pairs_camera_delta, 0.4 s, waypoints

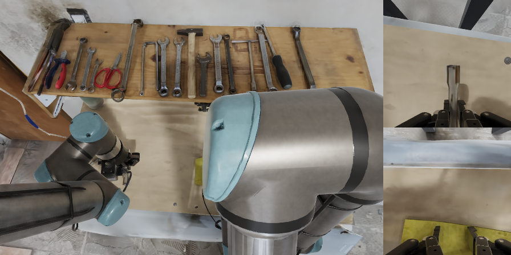R 122 209 865, 7 16 98, -100 -4 7, 42. L -225 132 850, 5 44 90, -100 9 1, 14. Camera 893, -5 -44 -90

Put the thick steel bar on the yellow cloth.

R: position x=+4 y=-22 z=-37 rotation rx=-0.5 ry=+0.0 rz=+0.0 grip=-1 | L: position x=+48 y=-1 z=-2 rotation rx=+0.1 ry=+0.7 rz=+1.2 grip=-14
